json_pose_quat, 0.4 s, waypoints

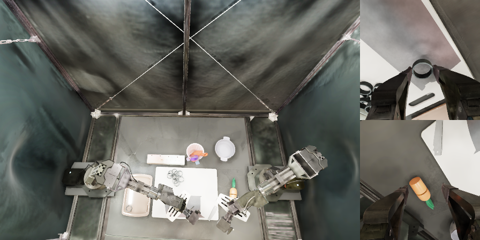R -145 -227 135, -1 -1 -100, 56 83 -1, 52. L -135 27 50, 1 1 -100, -82 58 0, 31. Camera -219 15 1234, 45 1 -89, 2 -100 0
{"right": {"position": [-0.145, -0.227, 0.135], "rotation": [0.002, -0.294, -0.956, 0.005], "gripper": 0.052}, "left": {"position": [-0.135, 0.027, 0.050], "rotation": [0.008, -0.459, 0.888, 0.004], "gripper": 0.031}}

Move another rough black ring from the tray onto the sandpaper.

{"right": {"rotation": [0.001, -0.294, -0.956, 0.005]}, "left": {"position": [-0.135, 0.028, 0.024], "rotation": [0.008, -0.459, 0.888, 0.003], "gripper": 0.021}}
